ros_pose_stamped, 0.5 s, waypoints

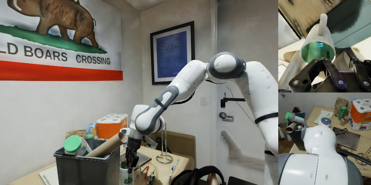R 599 185 166, 11 24 -96, -86 51 3, 41. Camera 121 691 602, 61 -79 -5, -79 -61 -3
pose: {position: {x: 0.5995, y: 0.1849, z: 0.1662}, orientation: {x: -0.488, y: 0.862, z: 0.079, w: 0.111}}
gripper: {position: 0.0409}

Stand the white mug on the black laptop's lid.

pose: {position: {x: 0.6051, y: 0.1828, z: 0.1477}, orientation: {x: -0.493, y: 0.860, z: 0.065, w: 0.113}}
gripper: {position: 0.0405}
